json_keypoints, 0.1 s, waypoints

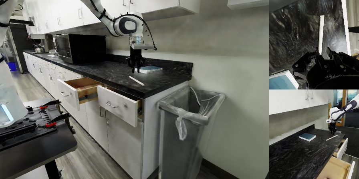R 674 -100 70, 0 0 -100, -95 31 0, 35. Camera 87 -737 248, 63 70 -34, 74 -67 1
{"arm": {"points": [673.7, -99.8, 190.4, 700.1, -108.6, 70.5, 647.8, -91.8, 70.3]}}

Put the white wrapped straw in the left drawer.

{"arm": {"points": [672.3, -102.0, 162.0, 699.2, -110.5, 42.2, 646.9, -93.9, 41.8]}}
